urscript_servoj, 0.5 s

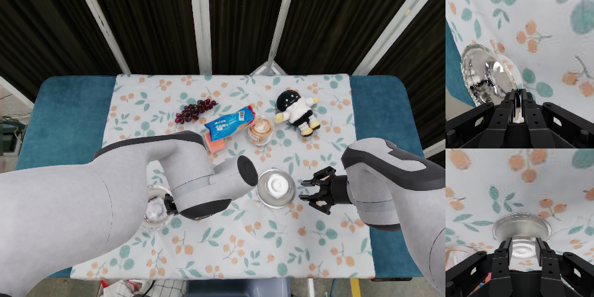R joints 18 11 -27 -145 64 136 -7, 436 -234 82, 11 55 -83, -98 20 0, 32. L joints 21 20 -50 -139 43 112 -105, 350 152 76, -19 59 -79, -10 -81 -58, 7. Camera 253 5 865, 36 2 -93, 7 -100 0
servoj([0.3062, 0.1842, -0.4679, -2.5384, 1.1120, 2.3680, -0.1232]) # right
rq_move(159) # right
servoj([0.3609, 0.3573, -0.8656, -2.4182, 0.7504, 1.9526, -1.8244]) # left
rq_move(233) # left

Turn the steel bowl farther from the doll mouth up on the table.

servoj([0.3062, 0.1842, -0.4679, -2.5384, 1.1134, 2.3680, -0.1246]) # right
servoj([0.3203, 0.4086, -0.8373, -2.3783, 0.8020, 1.9361, -1.8700]) # left
rq_move(255) # left
